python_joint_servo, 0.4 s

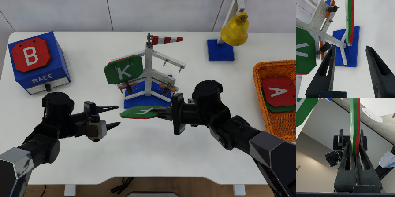R joints 33 111 -59 -20 40 121, 317 2 215, 19 89 -41, -82 -8 -56, 6. L joints -16 100 -40 -23 -46 65, 312 118 202, 34 -84 -42, -83 -6 -55, 45. Camera 39 25 1035, 36 0 -93, -1 -100 0
right.servo_j([0.577, 1.946, -1.032, -0.347, 0.704, 2.115])
right.gripper.move(0.006)
left.servo_j([-0.279, 1.743, -0.695, -0.401, -0.809, 1.127])
left.gripper.move(0.045)

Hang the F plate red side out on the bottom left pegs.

right.servo_j([0.397, 1.917, -0.978, -0.583, 1.081, 2.116])
right.gripper.move(0.000)
left.servo_j([-0.246, 1.751, -0.708, -0.600, -0.994, 1.055])
left.gripper.move(0.046)
